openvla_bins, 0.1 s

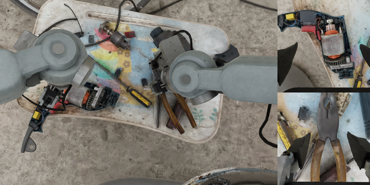R 72 -28 982, -13 3 99, 90 -42 13, 55. L -195 -14 883, -19 17 97, 53 -81 25, 92. Camera 974, 0 -29 -96

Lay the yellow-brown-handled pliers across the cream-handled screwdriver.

130 126 116 128 128 128 153 128 128 128 128 128 128 255
